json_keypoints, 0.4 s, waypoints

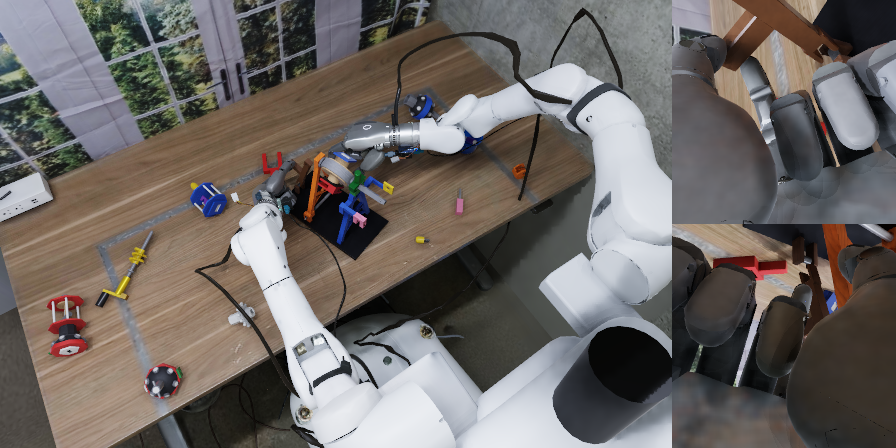R 585 -111 94, 9 50 -86, -93 -27 -26, 27, tips -58 -135 235, -56 -171 236, -24 -130 145, -1 -129 144, 15 -131 138. L 656 -11 114, 33 -95 0, 28 10 -95, 13, tips -51 157 218, -52 179 219, -26 152 124, -7 162 127, 13 158 114. Camera -15 290 1093, 42 -27 -87, -54 -84 0
{"right": {"points": [574.7, -171.8, 196.7, 607.0, -104.9, 99.5, 563.4, -117.8, 87.5], "thumb": [-57.8, -135.5, 235.2], "index": [-55.9, -170.9, 235.7], "middle": [-24.3, -130.2, 144.8], "ring": [-1.3, -129.1, 144.3], "little": [15.1, -131.5, 138.4]}, "left": {"points": [617.2, 102.8, 113.9, 661.1, -9.0, 97.8, 651.6, -12.3, 129.7], "thumb": [-51.4, 157.2, 218.5], "index": [-52.5, 179.3, 219.0], "middle": [-25.7, 152.1, 124.4], "ring": [-7.4, 162.0, 127.1], "little": [13.5, 157.7, 113.7]}}

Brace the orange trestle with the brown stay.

{"right": {"points": [574.8, -170.7, 197.3, 607.9, -104.4, 99.7, 562.3, -118.2, 87.3], "thumb": [-57.8, -135.6, 235.2], "index": [-55.5, -169.9, 235.4], "ring": [-1.3, -129.1, 144.4]}, "left": {"points": [617.8, 102.7, 108.7, 659.5, -9.8, 98.9, 653.8, -11.8, 118.0], "thumb": [-51.6, 156.8, 218.6], "index": [-52.6, 179.5, 219.1]}}
